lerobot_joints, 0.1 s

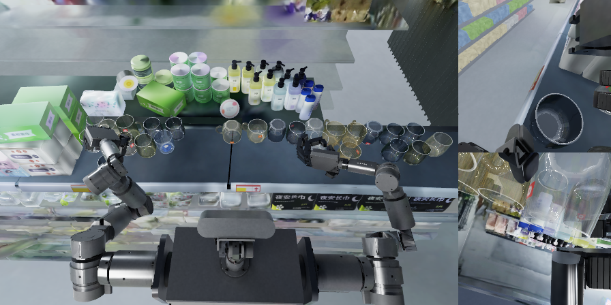R joints -70 57 -98 121 83 -67 56, 531 -353 92, 94 -27 -21, -31 -92 -22, 73, tips -58 -52 145, -86 -145 146, -54 -150 141, -6 -90 63. L joints -131 -90 -106 140 28 -103 -133, 426 518 141, -37 20 -90, 54 84 -3, 97, tips -59 61 142, -80 167 130, -61 198 128, -11 105 33. Camera -160 7 1013, 57 2 -82, 2 -100 -1
{"right_j1.pos": -70.1, "right_j2.pos": 57.1, "right_j3.pos": -97.7, "right_j4.pos": 121.1, "right_j5.pos": 83.0, "right_j6.pos": -66.7, "right_j7.pos": 55.8, "right_grip.pos": 59, "right_thumb_x.pos": -58.3, "right_thumb_y.pos": -52.4, "right_thumb_z.pos": 144.7, "right_index_x.pos": -86.2, "right_index_y.pos": -145.1, "right_index_z.pos": 146.5, "right_middle_x.pos": -53.8, "right_middle_y.pos": -150.0, "right_middle_z.pos": 141.2, "right_ring_x.pos": -5.7, "right_ring_y.pos": -90.0, "right_ring_z.pos": 63.5, "left_j1.pos": -131.0, "left_j2.pos": -90.1, "left_j3.pos": -106.3, "left_j4.pos": 139.7, "left_j5.pos": 27.6, "left_j6.pos": -102.7, "left_j7.pos": -132.5, "left_grip.pos": 75, "left_thumb_x.pos": -58.9, "left_thumb_y.pos": 60.9, "left_thumb_z.pos": 141.8, "left_index_x.pos": -80.2, "left_index_y.pos": 167.4, "left_index_z.pos": 130.3, "left_middle_x.pos": -60.7, "left_middle_y.pos": 197.8, "left_middle_z.pos": 127.6, "left_ring_x.pos": -11.0, "left_ring_y.pos": 105.0, "left_ring_z.pos": 32.8}

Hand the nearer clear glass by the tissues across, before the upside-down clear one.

{"right_j1.pos": -71.1, "right_j2.pos": 57.3, "right_j3.pos": -97.7, "right_j4.pos": 121.1, "right_j5.pos": 82.9, "right_j6.pos": -66.2, "right_j7.pos": 55.0, "right_grip.pos": 17, "right_thumb_x.pos": -58.8, "right_thumb_y.pos": -52.0, "right_thumb_z.pos": 145.0, "right_index_x.pos": -86.2, "right_index_y.pos": -145.0, "right_index_z.pos": 146.5, "right_middle_x.pos": -53.6, "right_middle_y.pos": -149.6, "right_middle_z.pos": 141.2, "right_ring_x.pos": -5.7, "right_ring_y.pos": -90.2, "right_ring_z.pos": 63.9, "left_j1.pos": -129.7, "left_j2.pos": -90.0, "left_j3.pos": -106.5, "left_j4.pos": 140.0, "left_j5.pos": 27.1, "left_j6.pos": -101.8, "left_j7.pos": -133.3, "left_grip.pos": 90, "left_thumb_x.pos": -59.5, "left_thumb_y.pos": 56.4, "left_thumb_z.pos": 143.6, "left_index_x.pos": -83.7, "left_index_y.pos": 173.6, "left_index_z.pos": 130.0, "left_middle_x.pos": -64.2, "left_middle_y.pos": 203.7, "left_middle_z.pos": 125.9, "left_ring_x.pos": -11.2, "left_ring_y.pos": 105.0, "left_ring_z.pos": 32.1}
